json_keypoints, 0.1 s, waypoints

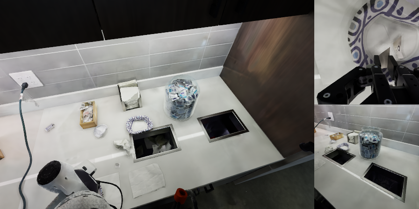R 303 285 55, -2 -1 -100, 7 100 -1, 18. Camera 143 -2 855, 60 -13 -79, -20 -98 0
{"arm": {"points": [305.3, 286.1, 174.5, 302.1, 266.5, 54.6, 304.6, 304.2, 54.4]}}

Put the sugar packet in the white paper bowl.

{"arm": {"points": [297.1, 285.1, 164.5, 294.9, 267.4, 44.5, 298.0, 303.6, 44.6]}}
